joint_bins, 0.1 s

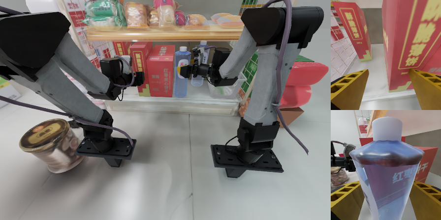R joints 12 109 42 65 -55 2, 388 -30 174, 40 92 -1, 92 -40 -6, 76. L joints -4 73 10 52 2 -1, 343 223 144, 98 -9 -19, -9 -100 2, 82. Camera -233 -7 422, 74 9 -66, 10 -100 -2

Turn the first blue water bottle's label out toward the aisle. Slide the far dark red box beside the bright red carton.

128 128 128 128 128 128 175 128 129 128 130 128 128 222
